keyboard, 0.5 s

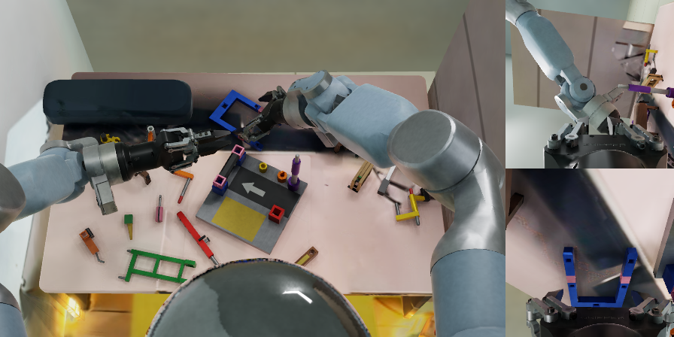R -13 1194 700, -53 76 37, -57 0 -82, 96. L -50 1011 546, 96 2 26, 1 99 -12, 28. Camera 1215, 0 90 43, 100 0 0

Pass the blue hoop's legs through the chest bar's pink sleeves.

R> a6 f9 w4
